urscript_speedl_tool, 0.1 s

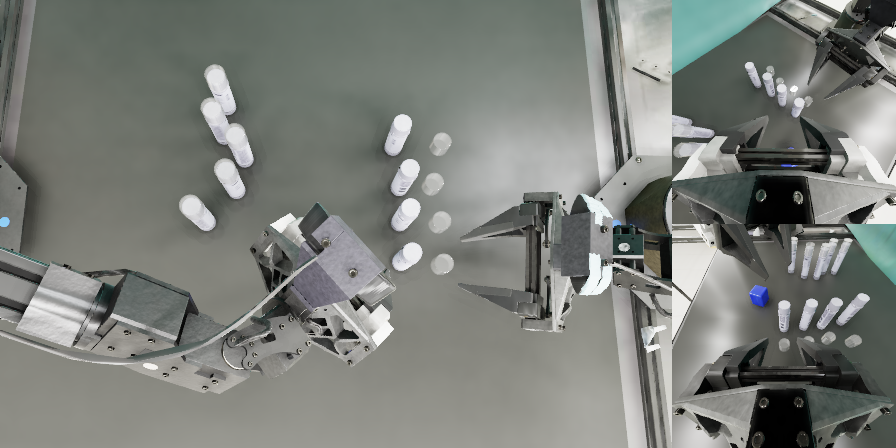R 185 602 85, -85 52 8, 9 -2 100, 48. L 47 550 81, 57 65 50, 66 0 -75, 51. Camera 677, 4 98 21, 100 -4 0

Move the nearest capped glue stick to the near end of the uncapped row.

speedl(in_tool([0.063, -0.040, -0.016, 0.00, 0.00, 0.00]), a=5) # right
rq_move(30) # right
speedl(in_tool([-0.056, -0.098, -0.074, 0.19, 0.03, -0.14]), a=5) # left
rq_move(20) # left
